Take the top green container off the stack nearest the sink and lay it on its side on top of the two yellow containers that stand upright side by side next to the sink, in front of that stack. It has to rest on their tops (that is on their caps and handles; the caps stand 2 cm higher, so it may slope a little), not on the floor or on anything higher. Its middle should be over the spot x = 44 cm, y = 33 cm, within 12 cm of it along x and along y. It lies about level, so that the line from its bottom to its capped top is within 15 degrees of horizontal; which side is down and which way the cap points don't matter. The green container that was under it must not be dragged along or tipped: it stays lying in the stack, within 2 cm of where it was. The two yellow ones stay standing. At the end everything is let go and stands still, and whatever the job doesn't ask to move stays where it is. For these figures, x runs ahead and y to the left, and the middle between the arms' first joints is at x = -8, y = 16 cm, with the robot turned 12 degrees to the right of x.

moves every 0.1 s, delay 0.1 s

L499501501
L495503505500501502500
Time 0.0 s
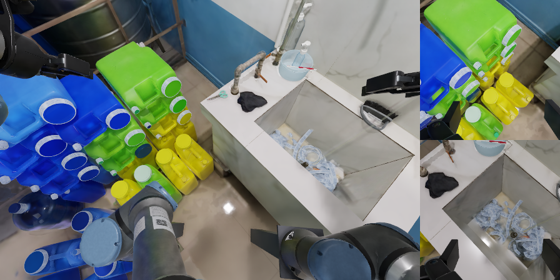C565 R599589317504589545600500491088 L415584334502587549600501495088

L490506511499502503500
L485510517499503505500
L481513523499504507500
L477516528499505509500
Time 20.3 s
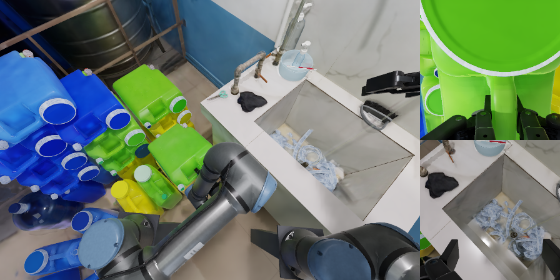C565 R599589317504589545600500491088 L473756318438533571522594475023

L501516497500500501490
L500517496501500502490
L500518497
L500518497
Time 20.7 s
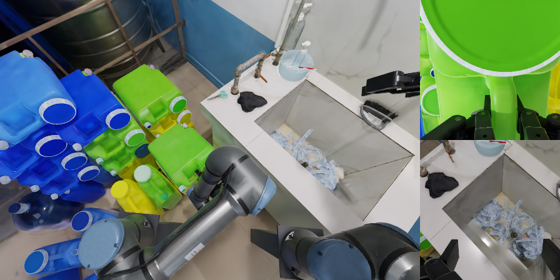C565 R599589317504589545600500491088 L473762317437531572520595477024

L500515497
L500516497500500501490
L500516498
L500518498501500501490
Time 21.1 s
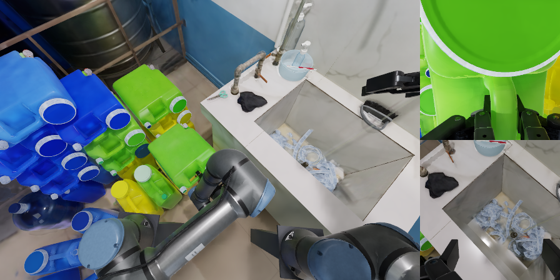C565 R599589317504589545600500491088 L474767317437530572520595477025

L499518497
L499516497
L499515498
L499515499
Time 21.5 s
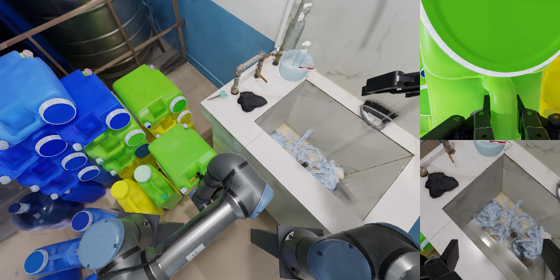C565 R599589317504589545600500491088 L474772316437529572519596479026

L499515499
L499514498
L499512498
L498512498500500501490
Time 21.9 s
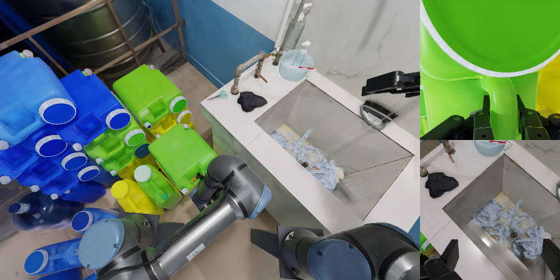C565 R599589317504589545600500491088 L474777316437529572519596478026

L498509499
L499509499
L499508499
L499509499
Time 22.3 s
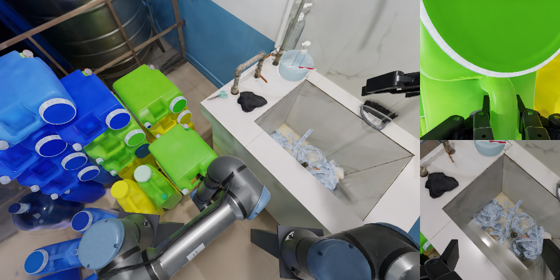C565 R599589317504589545600500491088 L474780316437528572519596479027

L498508499
L498507499
L498506498
L498506498
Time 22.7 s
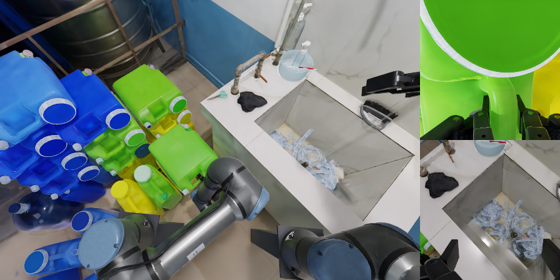C565 R599589317504589545600500491088 L474782316437528572519596479027

L499506499
L499506499
L499505499
L498505498
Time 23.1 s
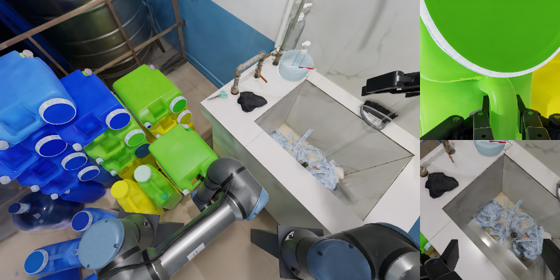C565 R599589317504589545600500491088 L474784317437528572519596479027

L498504498
L498504499
L499504499
L499505499
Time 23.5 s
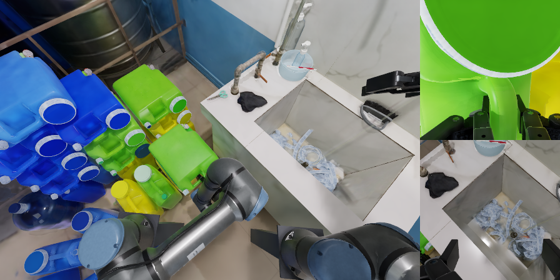C565 R599589317504589545600500491088 L474785316437528572519596479027

L498505498
L498505498
L498504499
L499504499
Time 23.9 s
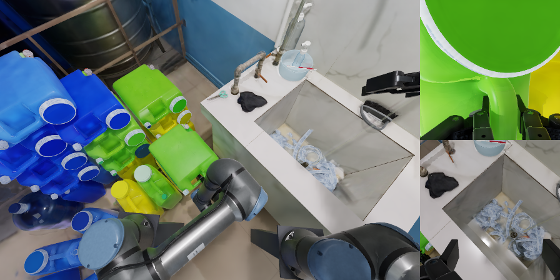C565 R599589317504589545600500491088 L474786316437528572519596479027

L499504499
L498503499
L498503498
L498502498
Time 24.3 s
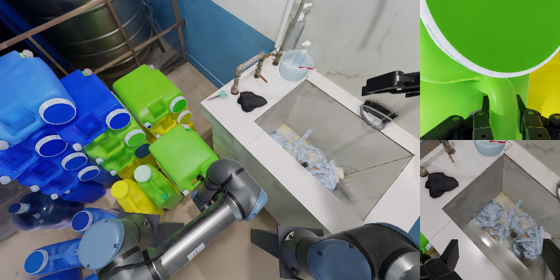C565 R599589317504589545600500491088 L474786316437528572519596479027

L498502499
L499501499
hold
hold
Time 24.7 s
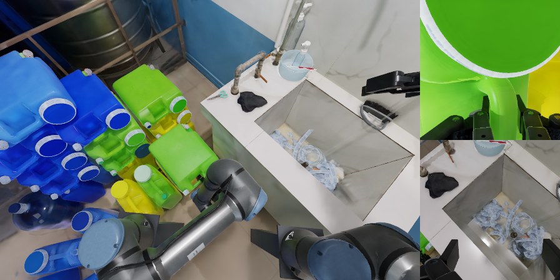C565 R599589317504589545600500491088 L474787316437528572518596479027

hold
hold
L500500500500500500517
L500500500500500500517
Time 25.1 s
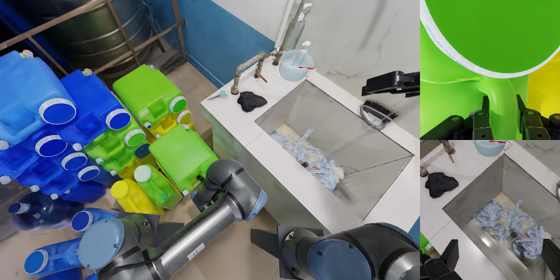C565 R599589317504589545600500491088 L474787316437528572518596478028

L500500500500500500517
L500500500500500500512
hold
hold
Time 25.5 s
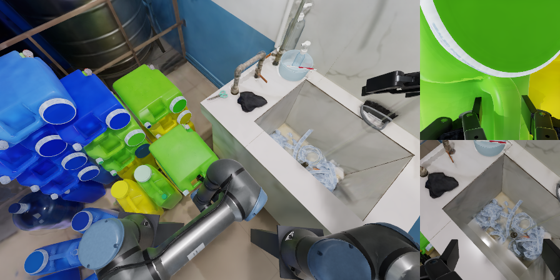C565 R599589317504589545600500491088 L474787316437528572518596478044

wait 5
L504496496500500500514
L509491491500500500514
L516484482499500500528
L520481478498500499516
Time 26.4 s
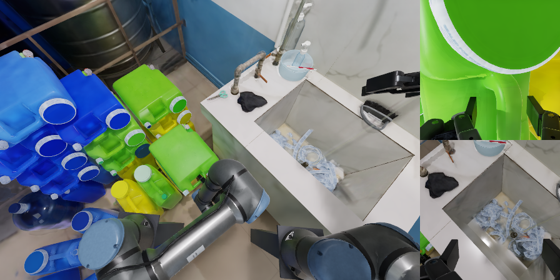C565 R599589317504589545600500491088 L476785314437528572518596478057

L524475473497500497528
L525473473497500496517
L521474477496500496515
L516479482496500497500
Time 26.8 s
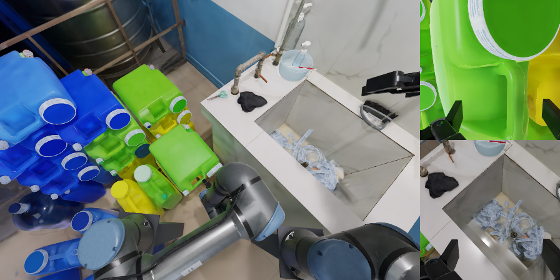C565 R599589317504589545600500491088 L484776304438533571521594475085

L508488491497500498500
L504495496
hold
hold
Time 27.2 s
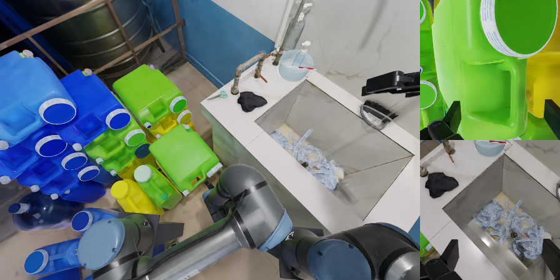C565 R599589317504589545600500491088 L487772301439537570523593472087

hold
hold
hold
hold
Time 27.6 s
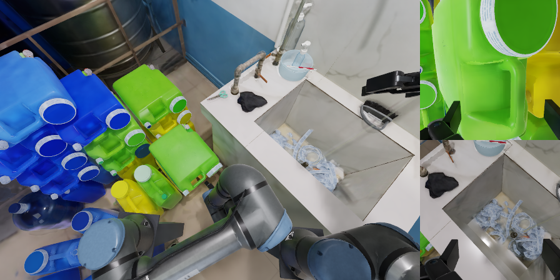C565 R599589317504589545600500491088 L487772301439537570523593472087

hold
hold
hold
hold
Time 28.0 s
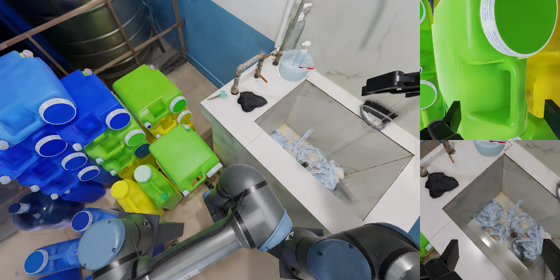C565 R599589317504589545600500491088 L487772301439537570523593472087

hold
hold
hold
hold
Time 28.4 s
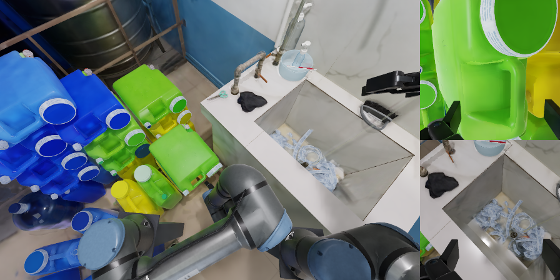C565 R599589317504589545600500491088 L487772301439537570523593472087

done
